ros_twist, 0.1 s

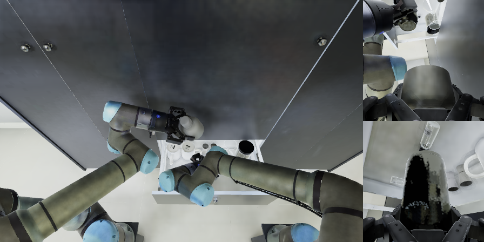R 315 -69 174, 49 -64 -58, 80 60 2, 83. L 342 32 438, 3 -94 -35, 99 -3 16, 82. Camera -50 59 977, 62 3 -78, 1 -100 -3

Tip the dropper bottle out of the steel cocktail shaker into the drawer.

right_twist: {linear: {x: 0.013, y: -0.114, z: 0.089}, angular: {x: 0.00, y: 0.00, z: 0.00}}
right_gripper: {position: 0.043}
left_twist: {linear: {x: 0.000, y: 0.000, z: 0.000}, angular: {x: 0.00, y: 0.00, z: 0.00}}
left_gripper: {position: 0.043}
